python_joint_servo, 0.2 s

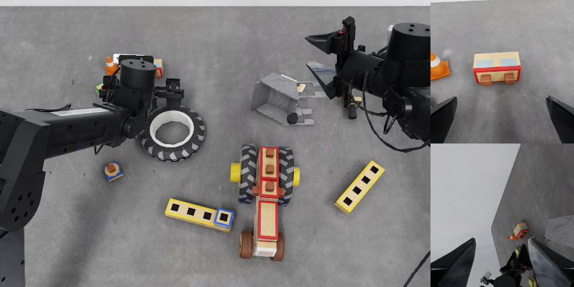R joints 4 102 70 7 -35 75, 496 -171 207, 71 62 -33, -25 -22 -94, 51. L joints -20 123 75 14 -18 -9, 547 155 53, 84 2 -55, 0 -100 -4, 87. Camera -3 2 716, 51 0 -86, 1 -100 1
right.servo_j([0.066, 1.787, 1.226, 0.131, -0.612, 1.304])
right.gripper.move(0.051)
left.servo_j([-0.355, 2.155, 1.312, 0.250, -0.321, -0.155])
left.gripper.move(0.087)

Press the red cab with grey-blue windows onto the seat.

right.gripper.move(0.052)
left.servo_j([-0.340, 2.202, 1.339, 0.327, -0.321, -0.174])
left.gripper.move(0.088)
